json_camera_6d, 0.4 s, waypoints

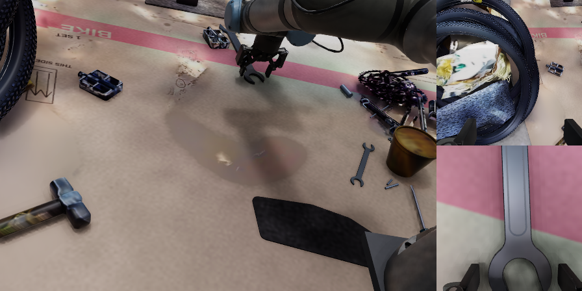R 110 -218 1326, -24 61 76, 95 0 30, 81. L -464 -518 369, -16 32 93, 98 18 10, 87. Camera 708, 20 -73 -66
{"right": {"position": [0.110, -0.218, 1.326], "rotation": [-0.179, -0.796, 0.579, 0.953, 0.004, 0.302], "gripper": 0.081}, "left": {"position": [-0.464, -0.518, 0.369], "rotation": [0.134, -0.929, 0.346, 0.978, 0.180, 0.104], "gripper": 0.087}}

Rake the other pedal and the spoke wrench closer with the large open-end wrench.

{"right": {"position": [0.109, -0.217, 1.329], "rotation": [-0.194, -0.800, 0.568, 0.949, -0.008, 0.314], "gripper": 0.081}, "left": {"position": [-0.464, -0.518, 0.369], "rotation": [0.134, -0.929, 0.346, 0.978, 0.180, 0.104], "gripper": 0.087}}
